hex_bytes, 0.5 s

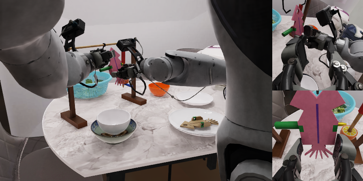R -68 221 867, -70 24 67, 68 -5 73, 60. L -92 124 707, 36 -1 93, 85 -39 -34, 34. Camera 407, 0 32 95, 100 0 0

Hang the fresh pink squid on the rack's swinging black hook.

8198088487E78087FDA17800800800800800800B77
